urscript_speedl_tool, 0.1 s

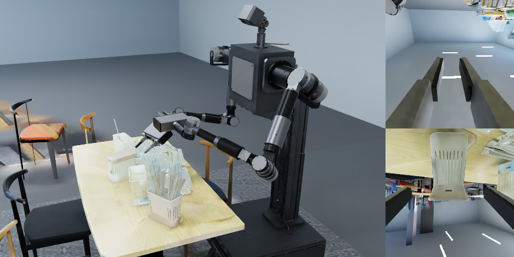R -268 807 1906, -66 50 -56, 65 1 -76, 82. L -146 575 1788, -45 -5 89, -89 2 -45, 17. Camera 927, 0 34 94, 100 0 0

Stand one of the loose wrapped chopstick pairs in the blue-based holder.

speedl(in_tool([0.012, -0.001, -0.001, 0.02, -0.05, -0.03]), a=5) # right
rq_move(0) # right
speedl(in_tool([0.015, -0.016, 0.005, 0.07, 0.07, -0.01]), a=5) # left
rq_move(203) # left
